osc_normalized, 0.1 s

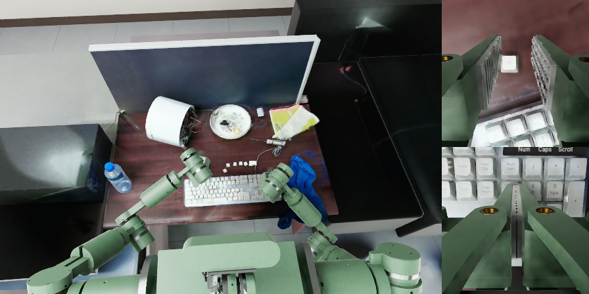R 434 -213 41, 26 0 -97, 1 -100 0, 0. L 543 66 41, 33 -11 -94, -30 -95 0, 25. Camera -30 21 1201, 50 -3 -87, -7 -100 0

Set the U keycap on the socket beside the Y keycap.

[0.000, 0.000, 0.000, 0.000, 0.000, 0.000, 1.00, 0.001, 0.009, 0.000, 0.000, 0.000, 0.000, 0.43]
